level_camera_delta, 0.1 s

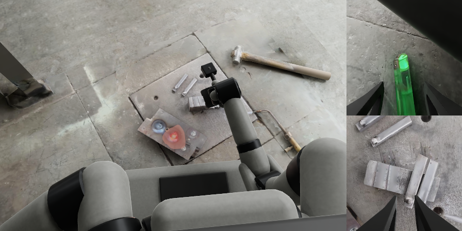R 139 879 439, -14 93 35, 92 -1 39, 21. L -220 969 23, 52 67 54, 75 -4 -66, 48. Camera 985, 0 92 38, 100 0 0

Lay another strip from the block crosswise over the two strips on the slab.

R505519492500501500501 L501500500500500500502
